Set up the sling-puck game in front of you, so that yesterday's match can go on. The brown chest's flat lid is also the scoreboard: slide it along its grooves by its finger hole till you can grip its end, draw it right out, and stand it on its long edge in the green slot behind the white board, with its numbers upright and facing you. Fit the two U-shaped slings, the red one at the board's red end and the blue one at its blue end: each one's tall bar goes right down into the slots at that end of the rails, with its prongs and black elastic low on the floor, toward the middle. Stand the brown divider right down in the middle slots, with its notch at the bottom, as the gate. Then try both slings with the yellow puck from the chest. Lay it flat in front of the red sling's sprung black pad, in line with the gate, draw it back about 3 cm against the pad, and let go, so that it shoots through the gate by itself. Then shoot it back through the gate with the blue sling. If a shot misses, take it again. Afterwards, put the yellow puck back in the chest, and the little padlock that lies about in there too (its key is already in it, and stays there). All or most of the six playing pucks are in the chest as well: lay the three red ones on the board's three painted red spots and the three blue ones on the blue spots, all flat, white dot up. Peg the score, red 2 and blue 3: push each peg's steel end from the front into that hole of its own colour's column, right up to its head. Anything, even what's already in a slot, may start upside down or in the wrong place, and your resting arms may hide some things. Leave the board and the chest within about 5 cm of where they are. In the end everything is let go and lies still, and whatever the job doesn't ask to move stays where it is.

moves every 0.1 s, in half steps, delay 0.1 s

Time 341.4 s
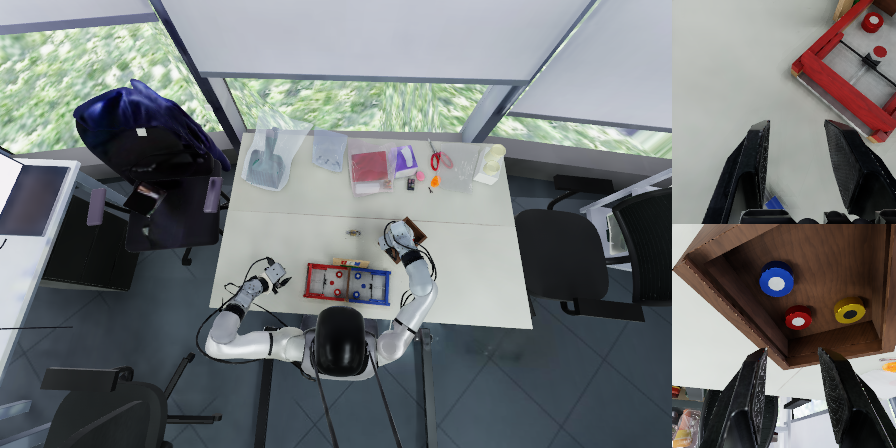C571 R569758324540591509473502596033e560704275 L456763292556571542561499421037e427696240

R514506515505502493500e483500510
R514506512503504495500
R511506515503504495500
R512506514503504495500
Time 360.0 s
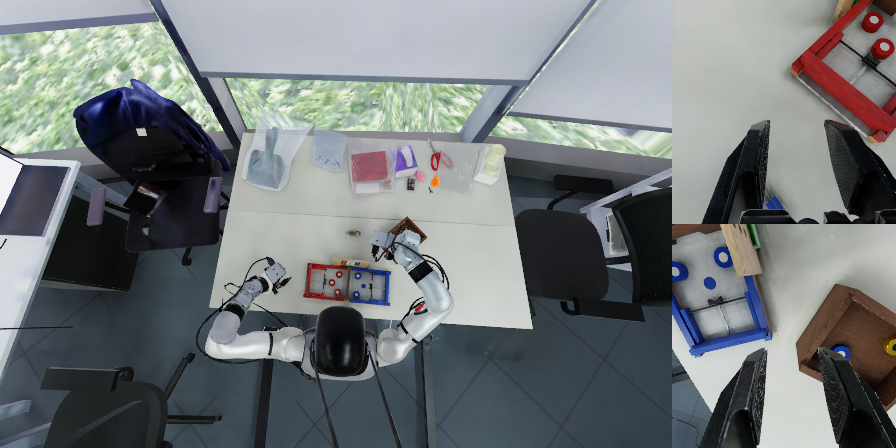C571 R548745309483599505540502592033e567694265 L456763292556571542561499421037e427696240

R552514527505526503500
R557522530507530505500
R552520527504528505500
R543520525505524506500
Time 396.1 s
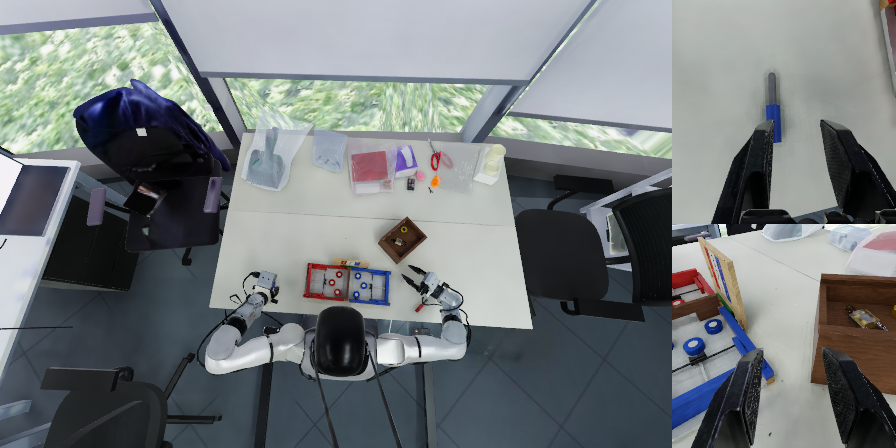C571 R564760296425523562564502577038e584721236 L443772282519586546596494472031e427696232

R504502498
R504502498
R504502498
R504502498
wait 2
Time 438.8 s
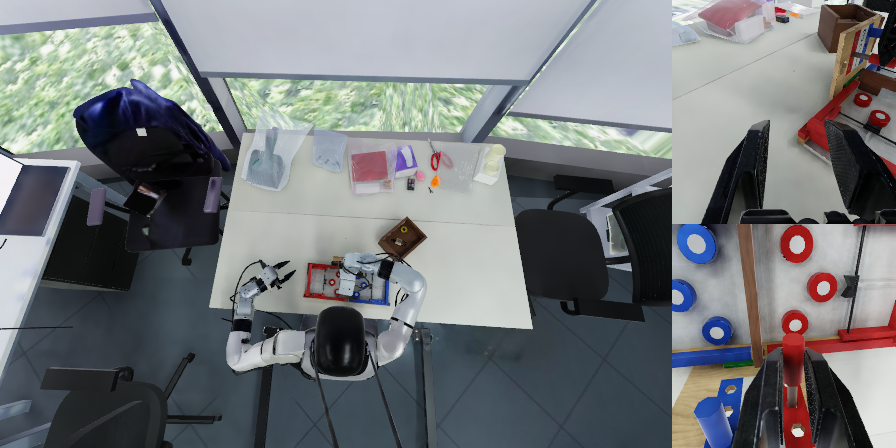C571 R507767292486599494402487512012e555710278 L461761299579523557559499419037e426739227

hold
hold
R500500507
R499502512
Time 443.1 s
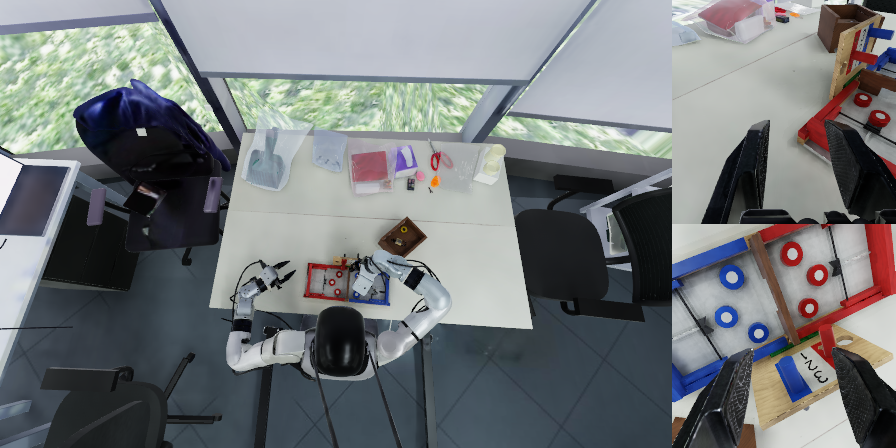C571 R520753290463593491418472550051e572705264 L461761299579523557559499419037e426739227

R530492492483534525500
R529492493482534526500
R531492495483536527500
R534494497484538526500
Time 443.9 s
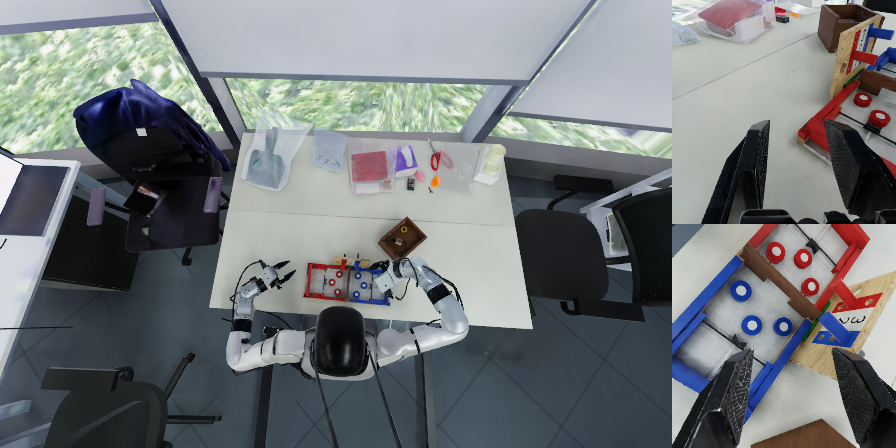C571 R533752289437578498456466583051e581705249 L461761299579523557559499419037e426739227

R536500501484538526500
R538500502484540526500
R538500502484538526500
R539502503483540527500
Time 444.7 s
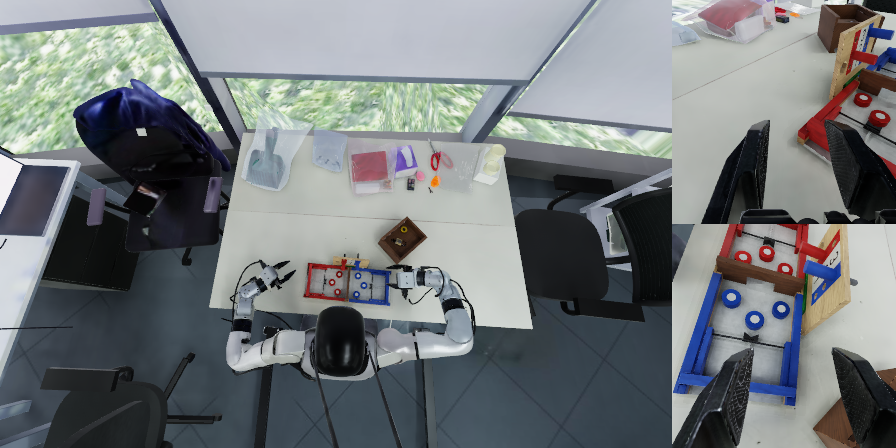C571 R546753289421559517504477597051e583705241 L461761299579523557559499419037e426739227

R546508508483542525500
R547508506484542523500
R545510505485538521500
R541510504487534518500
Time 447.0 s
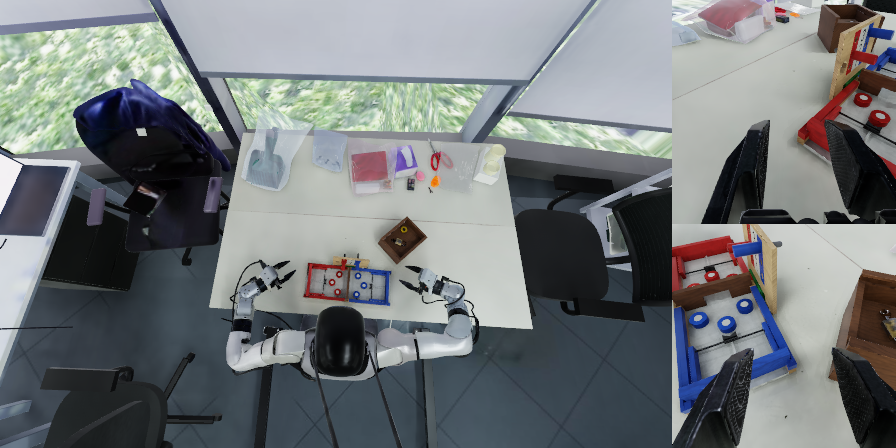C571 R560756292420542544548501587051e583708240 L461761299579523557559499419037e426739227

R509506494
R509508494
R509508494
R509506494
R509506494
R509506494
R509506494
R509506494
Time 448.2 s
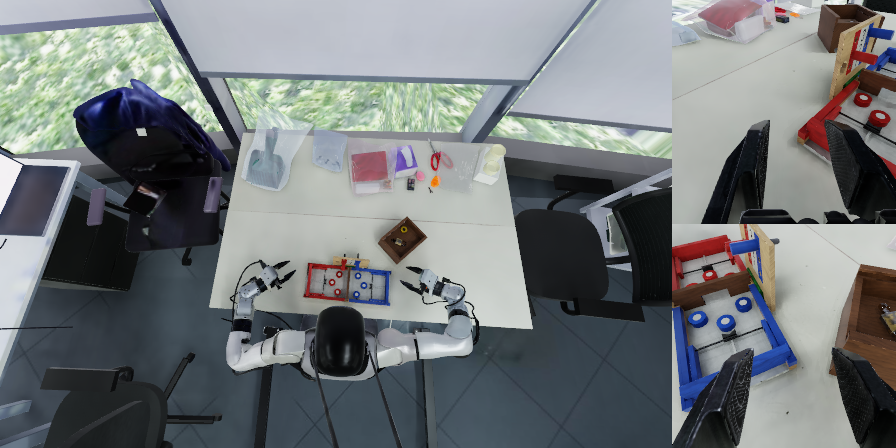C571 R561757292421542545550502586051e583708240 L461761299579523557559499419037e426739227

hold
hold
hold
hold
hold
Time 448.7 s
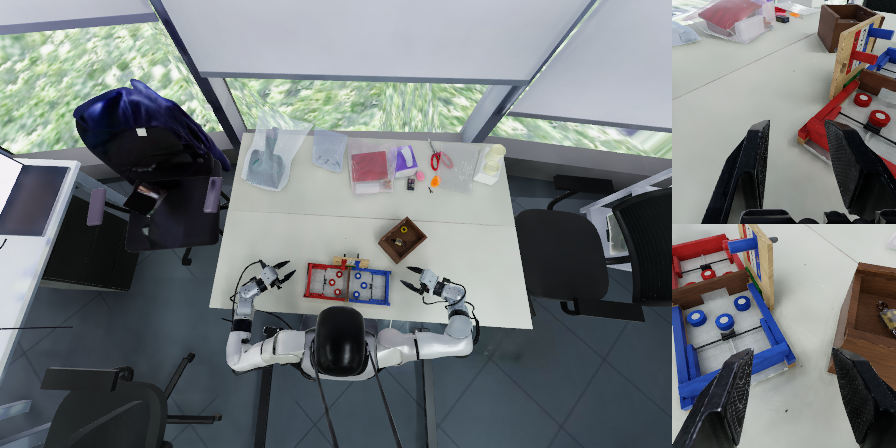C571 R561757291422543545551502586051e583708240 L461761299579523557559499419037e426739227

hold
hold
hold
hold
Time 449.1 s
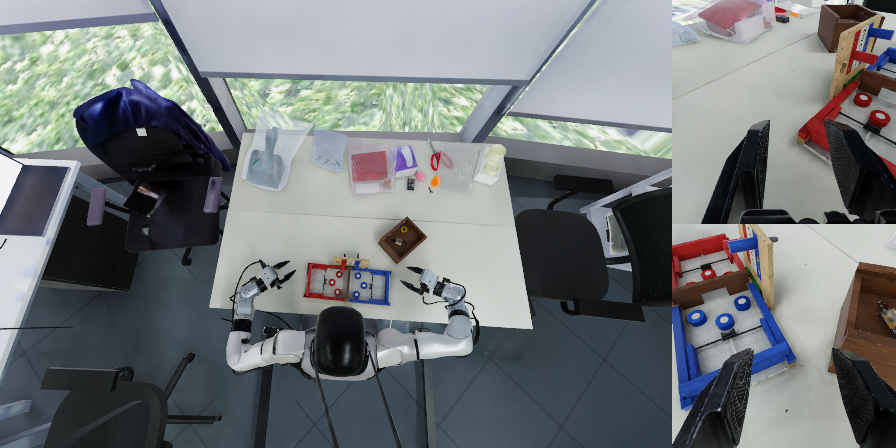C571 R561757291421543545551502586051e583708240 L461761299579523557559499419037e426739227

hold
hold
hold
hold
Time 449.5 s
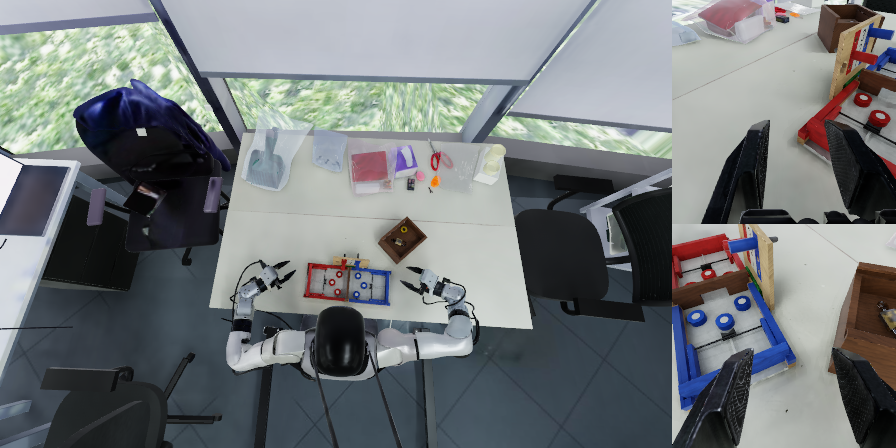C571 R561757291421543545551502586051e583708240 L461761299579523557559499419037e426739227

hold
hold
hold
hold
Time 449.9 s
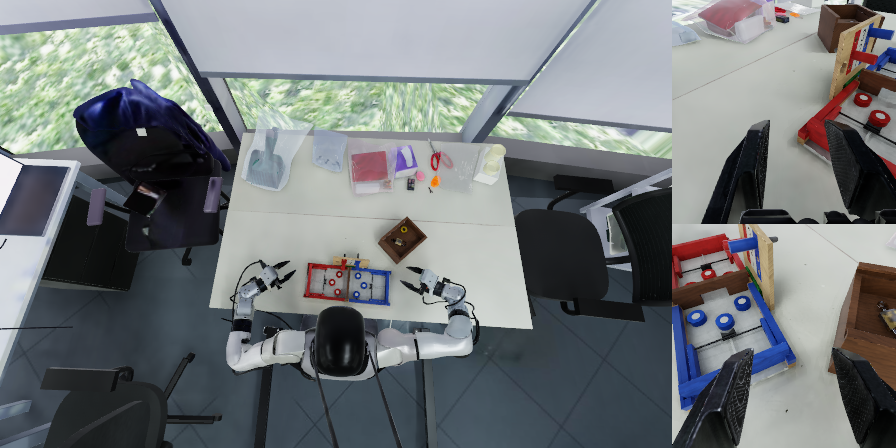C571 R561757291421543545551502586051e583708240 L461761299579523557559499419037e426739227

done
